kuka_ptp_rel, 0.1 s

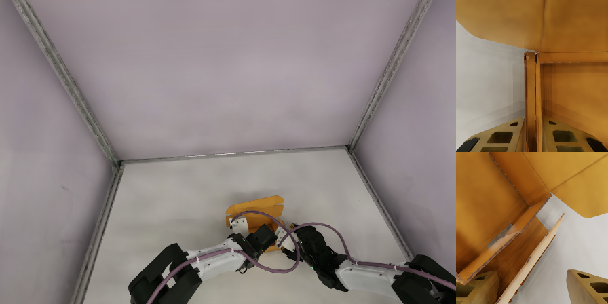R joints 32 85 22 23 11 -39, 308 -153 45, 74 23 -63, 65 -50 58, 48. L joints -55 112 68 -28 -31 -58, 298 27 35, 56 8 -83, 14 -99 0, 9. Camera -41 63 884, 68 -2 -73, -7 -100 -3

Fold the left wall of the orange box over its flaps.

R: PTP_REL {A1 0.10, A2 0.13, A3 -0.21, A4 0.54, A5 0.16, A6 -0.16}
L: GRIP(6.8)
